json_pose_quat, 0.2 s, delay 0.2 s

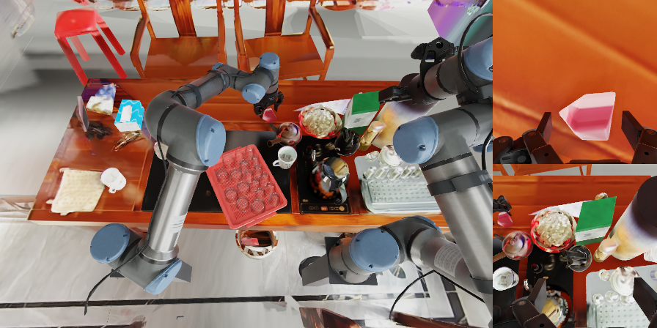R 374 -439 1175, 49 0 -87, 2 -100 0, 87. L 651 -99 778, 2 -4 -100, 48 -87 5, 75. Camera -148 -35 1745, 48 3 -88, 3 -100 -2
{"right": {"position": [0.374, -0.439, 1.175], "rotation": [0.000, -0.968, -0.009, -0.251], "gripper": 0.087}, "left": {"position": [0.651, -0.099, 0.778], "rotation": [0.023, 0.968, 0.250, 0.005], "gripper": 0.075}}

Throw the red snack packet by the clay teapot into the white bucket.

{"left": {"position": [0.651, -0.099, 0.772], "gripper": 0.074}}
